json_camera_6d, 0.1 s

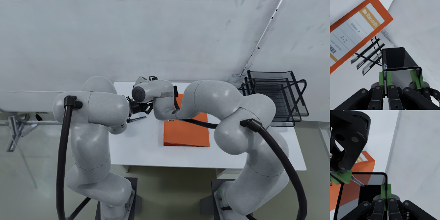R -27 -131 1141, 24 -19 95, -20 -97 -14, 3. L -51 -57 1162, 90 -30 31, -24 -95 -21, 6. Camera 1144, 0 -47 -88
{"right": {"position": [-0.027, -0.131, 1.141], "rotation": [-0.950, 0.152, 0.273, -0.196, -0.970, -0.142], "gripper": 0.003}, "left": {"position": [-0.051, -0.057, 1.162], "rotation": [-0.359, -0.112, 0.926, -0.238, -0.949, -0.208], "gripper": 0.006}}

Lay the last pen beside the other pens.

{"right": {"position": [-0.027, -0.131, 1.141], "rotation": [-0.950, 0.153, 0.273, -0.197, -0.970, -0.143], "gripper": 0.000}, "left": {"position": [-0.053, -0.056, 1.162], "rotation": [-0.359, -0.113, 0.927, -0.238, -0.949, -0.208], "gripper": 0.000}}
